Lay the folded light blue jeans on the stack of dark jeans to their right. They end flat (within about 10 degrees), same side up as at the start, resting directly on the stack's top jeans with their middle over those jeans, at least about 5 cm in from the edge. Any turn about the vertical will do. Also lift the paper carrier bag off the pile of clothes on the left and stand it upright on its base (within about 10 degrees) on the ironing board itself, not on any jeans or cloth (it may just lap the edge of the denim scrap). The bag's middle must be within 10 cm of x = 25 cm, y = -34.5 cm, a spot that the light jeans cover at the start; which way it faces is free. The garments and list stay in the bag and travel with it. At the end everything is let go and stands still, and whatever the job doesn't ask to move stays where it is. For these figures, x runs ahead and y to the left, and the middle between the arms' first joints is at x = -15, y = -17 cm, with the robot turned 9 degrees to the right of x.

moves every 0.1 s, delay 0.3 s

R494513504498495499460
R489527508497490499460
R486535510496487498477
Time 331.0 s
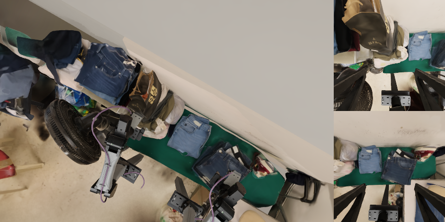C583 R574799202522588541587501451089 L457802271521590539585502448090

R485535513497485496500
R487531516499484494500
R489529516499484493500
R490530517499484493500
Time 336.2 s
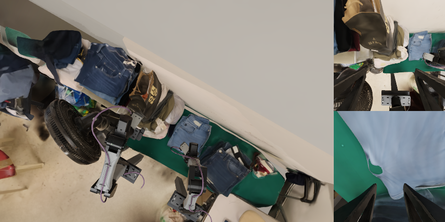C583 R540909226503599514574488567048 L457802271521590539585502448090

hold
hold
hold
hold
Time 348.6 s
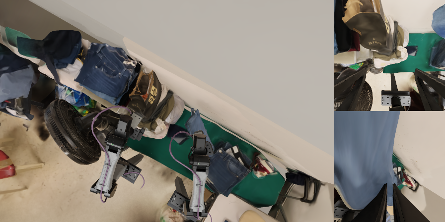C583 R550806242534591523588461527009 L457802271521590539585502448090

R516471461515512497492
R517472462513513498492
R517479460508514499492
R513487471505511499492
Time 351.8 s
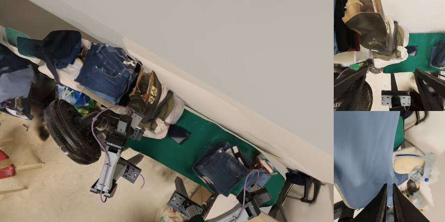C583 R610819168530592477569462438009 L457802271521590539585502448090

R459524517504501508492
R457521514504501509492
R456522514503501508492
R454523515503500508492
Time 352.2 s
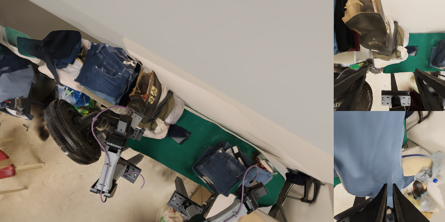C583 R608827174530593479565465433009 L457802271521590539585502448090

R453526516504499508492
R454527515504500508492
R454528514504500507492
R464520508503501507492
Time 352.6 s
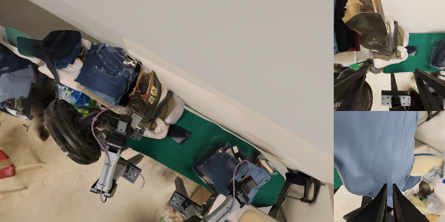C583 R598834180528594482565468431009 L457802271521590539585502448090

R465522507503501507492
R465525506503501507492
R460531508503501507492
R465525505501500508492
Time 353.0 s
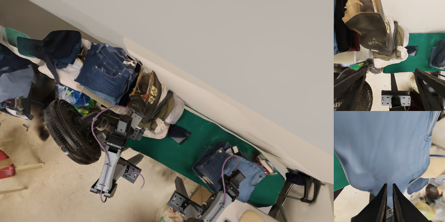C583 R589842186527595487567472431009 L457802271521590539585502448090

R466526504501501509492
R467529503502501508492
R464536505502501508492
R461540505501500510492
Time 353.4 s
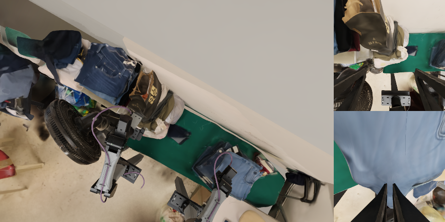C583 R582849191527596492567475430009 L457802271521590539585502448090

R463541505501501510492
R469538503500501509492
R473539501500501509492
R477535499499501508492
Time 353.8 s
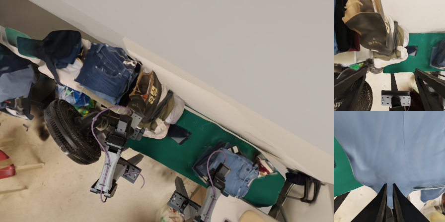C583 R574858195525597497568480429009 L457802271521590539585502448090

R480533498499501507492
R483525495498501507492
R485523491497501506492
R487521488495500506492
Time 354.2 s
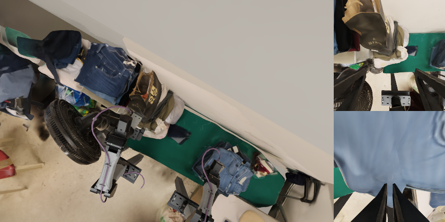C583 R569869198521598501569485429009 L457802271521590539585502448090

R487521487494500505492
R487520486494499505492
R488518484493499505492
R489517483493499505492
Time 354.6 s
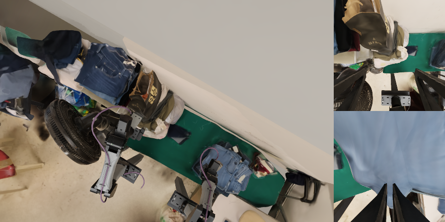C583 R567874201520598504569489428009 L457802271521590539585502448090

R489517483492499505492
R488517482492499505492
R489515481492500505492
R489512481492500505492
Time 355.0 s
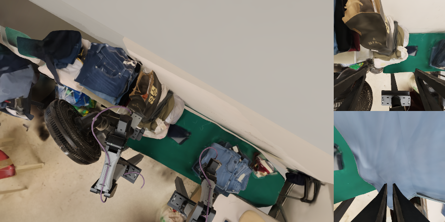C583 R566877202518598506569491428009 L457802271521590539585502448090

R489510481492500505492
R489509481492499505492
R489509481492499505492
R489509481492500505492
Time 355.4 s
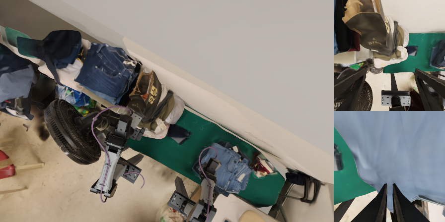C583 R566879202518598506569492428009 L457802271521590539585502448090

R489509481492500505492
R490507482493499504492
R490506483493500504492
R490505483493500504492
R491504485493500504492
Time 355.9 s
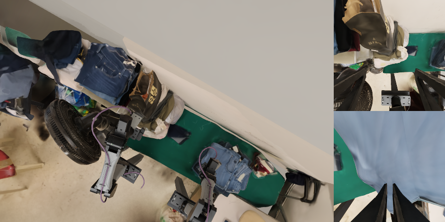C583 R566880202518598506569492428009 L457802271521590539585502448090

R492503486494500504492
R493503489495500503492
R495502492497500502492
R497501496
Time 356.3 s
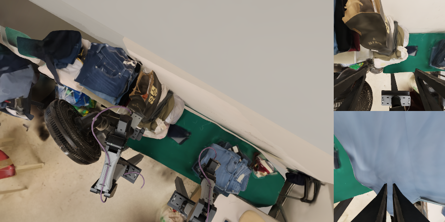C583 R565881201517598504569491429009 L457802271521590539585502448090

hold
hold
hold
R499499500500501501537
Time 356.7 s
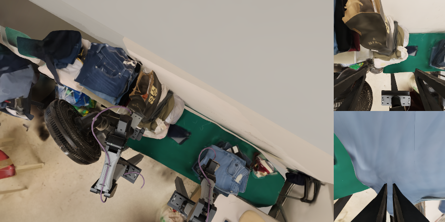C583 R564881198516599500570489429009 L457802271521590539585502448090

R499499500500501501537
R501494504502500500526
R508488518507499497500
R511477523509499496500
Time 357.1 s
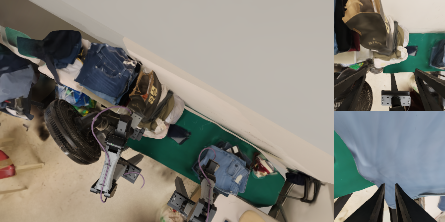C583 R563881197515599499569489429018 L457802271521590539585502448090

R513466525510499495500
R516453527512498494500
R518445525512498494500
R522442514510498495500
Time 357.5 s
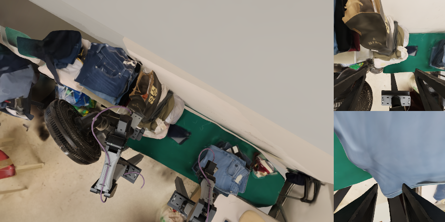C583 R560881191510599489569486429044 L457802271521590539585502448090

R526441505508498496500
R532441494507497496500
R535441488506495496500
R538440484506494496500
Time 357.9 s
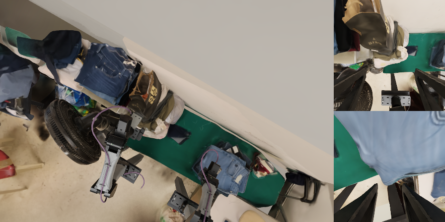C583 R563866192511599494567488427044 L457802271521590539585502448090

R539440483506492495500
R540440483507491495500
R540440482507490494500
R530456492506490494500
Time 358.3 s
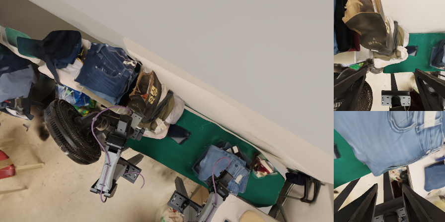C583 R570853185510599493564488424044 L457802271521590539585502448090

R520471503506490493500
R512485511505490493500
R514488514506493492500
R517487515507494491500
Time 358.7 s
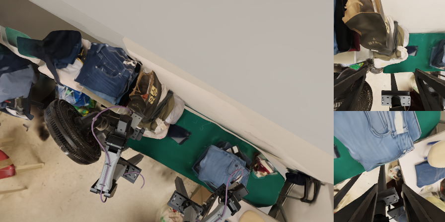C583 R580837174509599494564490424044 L457802271521590539585502448090

R518487516507495490500
R518488515507496490500
R515490512506498491500
R512493508505499494500
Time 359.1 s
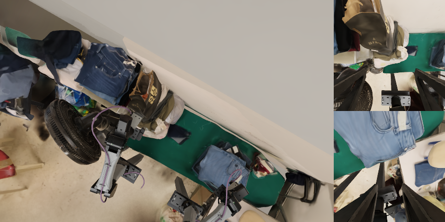C583 R579836174507600493568491427044 L457802271521590539585502448090

R508496505503500496500
R505499503
hold
hold
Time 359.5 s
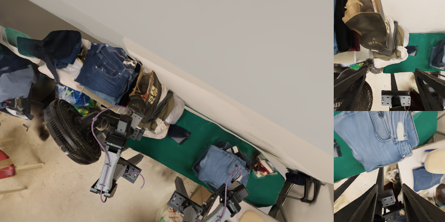C583 R582834177514599499569490429044 L457802271521590539585502448090

R499501498
R499501498
R498501498
R498501499
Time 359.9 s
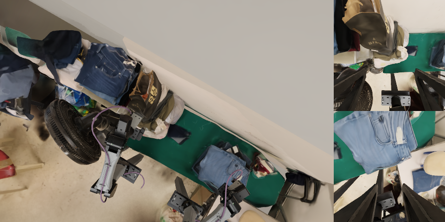C583 R583833178515599500569489429044 L457802271521590539585502448090

R498501499
R499501499
R499501498
R499501499
R498501499
R498501499
R499501499
hold
L504499514502499500460
L509498529503497500460
L512496539504496500471
L513495547506494500492
L514493547507494500500
L513492545507494500500
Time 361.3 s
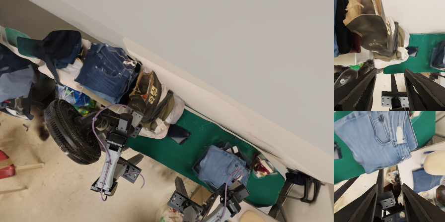C583 R583833177515599500569489428044 L458802274521590539586502449050

L513491546507494500500
L512492546507494500500
L512493543507494500500
L509495532506495500500
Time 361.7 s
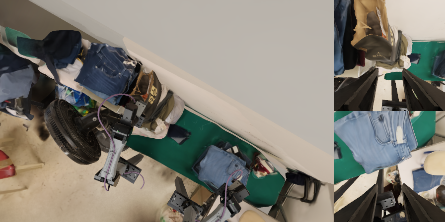C583 R583833177515599500569489428044 L462801288519588543588504453044

L507496526505496500500
L506495524504497500500
L506495524504497500500
L506497522503497500500
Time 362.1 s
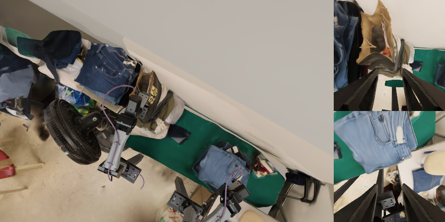C583 R583833177515599500569489428044 L466801299516586548590507457044

L505499518503497501500
L505498516503497500500
L505498515503498500500
L504497515503498500500
